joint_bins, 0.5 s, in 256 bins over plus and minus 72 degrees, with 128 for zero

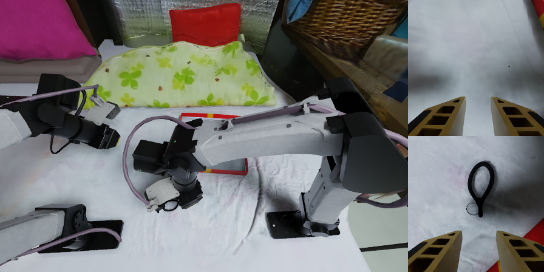R joints 76 107 78 -58 1 -40, 87 34 58, 2 5 -100, 90 44 4, 36. L joints -3 61 43 -44 11 19, 253 266 116, 44 -21 -87, -43 -90 0, 25. Camera -86 4 542, 62 -6 -78, -6 -100 4

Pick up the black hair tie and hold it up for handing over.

128 140 131 131 128 127 101 128 128 128 128 128 128 71
